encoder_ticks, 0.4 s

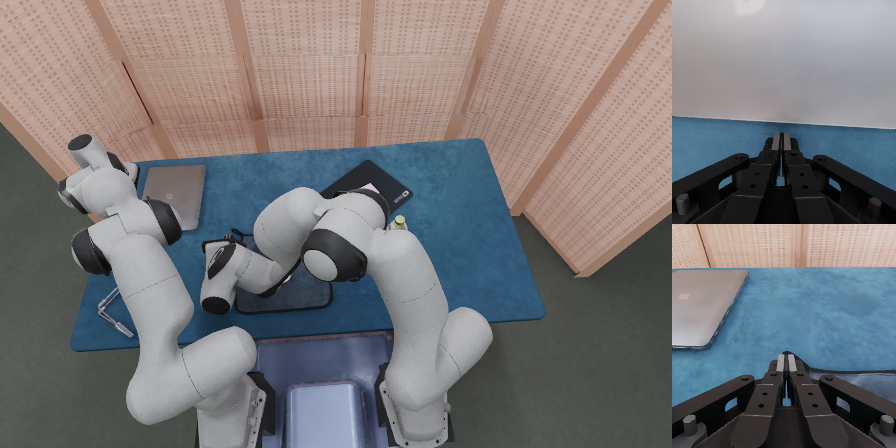R joints 34 40 27 -111 -113 122 95, 461 278 86, 87 9 -49, 8 -100 -3, 1. L joints 26 60 8 -65 -11 128 81, 670 648 32, 7 0 -100, -100 -2 -7, 1. Camera -183 -26 1176, 53 -3 -85, -6 -100 0
2439,2507,2355,784,762,3433,3132,1,2344,2731,2139,1305,1919,3505,2965,1

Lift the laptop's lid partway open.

2471,2700,2333,1089,604,3658,2964,0,2334,2767,2152,1352,1935,3498,2952,0
